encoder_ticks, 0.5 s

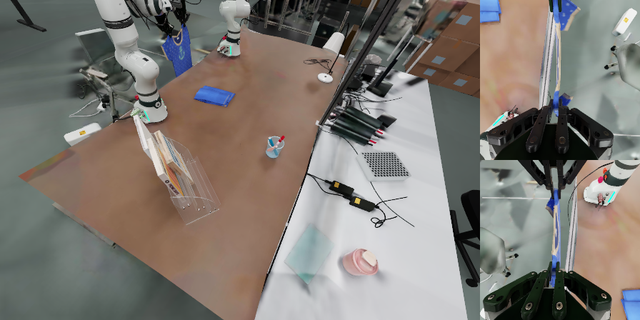R joints 81 -4 36 -134 -7 154 25, -263 4 252, -7 38 -92, 99 16 -1, 12. L joints -52 -59 -68 -136 -53 97 -9, -292 210 260, 0 1 -100, -99 -14 0, 12. Camera 857 -1154 869, -20 55 -81, 89 45 9
2968,2003,2463,519,1967,3797,2334,12,1462,1379,1280,498,1439,3155,1941,12

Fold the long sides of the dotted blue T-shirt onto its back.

2962,1986,2466,514,1957,3799,2352,0,1460,1373,1285,495,1437,3152,1939,0
